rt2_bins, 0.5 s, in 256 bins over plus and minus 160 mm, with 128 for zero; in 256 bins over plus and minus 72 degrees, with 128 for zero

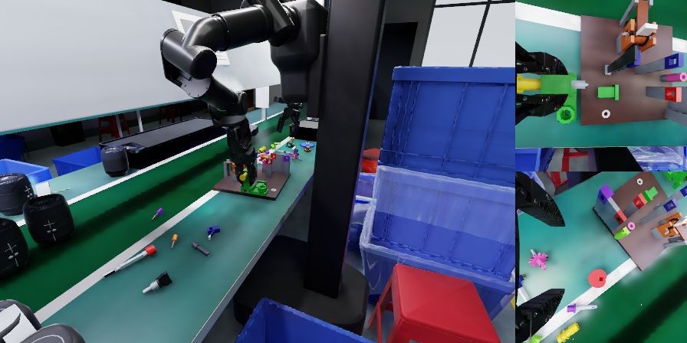R 136 -301 156, 17 25 -95, 82 -57 0, 105. L 112 188 90, 2 -27 -96, -99 -10 1, 26. Camera -341 1039 533, 40 -83 -38, -90 -43 0

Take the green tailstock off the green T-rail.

0 128 128 128 128 128 128 0 173 195 127 128 128 128 255
